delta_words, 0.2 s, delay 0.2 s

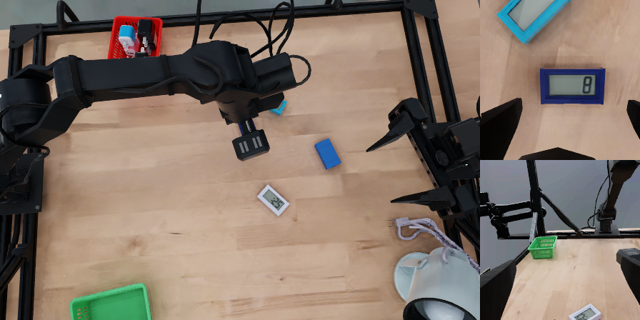R 220 502 88, -94 -2 -33, -33 8 94, 80. L 6 667 227, 14 99 4, 32 0 -95, 78. Camera 722, 0 98 21, 100 0 0

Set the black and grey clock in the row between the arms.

R tipaway 0 L right 4 down 23 away 1 tipaway 0 open 1
